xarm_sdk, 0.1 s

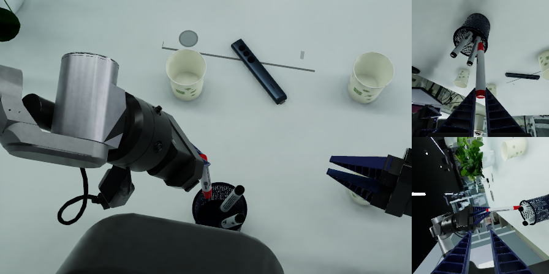R 365 -188 265, 24 96 -13, -24 -7 -97, 31. L 353 4 226, 15 -41 -90, 74 65 -18, 16. Camera 52 -55 1140, 35 6 -94, 17 -99 0
right.set_servo_cartesian([364.9, -188.1, 265.4, -97.4, 12.3, -15.6])
right.set_gripper_position(256)
left.set_servo_cartesian([353.2, 4.3, 226.2, -168.8, 23.5, 135.9])
left.set_gripper_position(132)

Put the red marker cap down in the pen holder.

right.set_servo_cartesian([364.9, -187.8, 265.4, -97.5, 12.3, -15.6])
right.set_gripper_position(259)
left.set_servo_cartesian([344.9, 2.8, 192.6, -168.5, 22.7, 135.8])
left.set_gripper_position(0)
